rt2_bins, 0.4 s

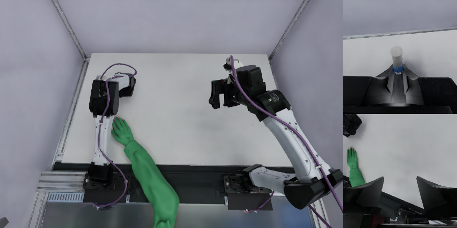R 275 -166 275, 68 33 -65, 33 -94 -13, 88. L 432 423 22, 4 98 -22, 100 -5 -6, 21. Camera -176 12 933, 49 2 -87, 2 -100 -1

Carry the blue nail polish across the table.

0 128 128 128 128 128 128 0 135 114 167 129 126 115 255
